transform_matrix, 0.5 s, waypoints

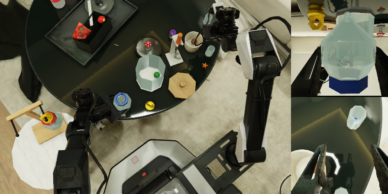R 478 -596 101, 65 -35 -67, -45 -89 2, 54. L 423 -88 96, 1 -82 -57, 100 2 0, 66. Camera 167 -18 992, 23 -17 -96, -59 -81 0
right matrix: 0.611 -0.448 0.653 0.478 -0.286 -0.894 -0.345 -0.596 0.738 0.025 -0.674 0.101; gripper: 0.054
left matrix: -0.013 1.000 0.015 0.423 0.573 0.020 -0.819 -0.088 -0.820 -0.002 -0.573 0.096; gripper: 0.066

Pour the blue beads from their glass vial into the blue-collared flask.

right matrix: 0.573 -0.496 0.652 0.505 -0.317 -0.868 -0.382 -0.627 0.756 0.012 -0.655 0.085; gripper: 0.055
left matrix: -0.013 1.000 0.015 0.423 0.572 0.020 -0.820 -0.088 -0.820 -0.002 -0.573 0.096; gripper: 0.052
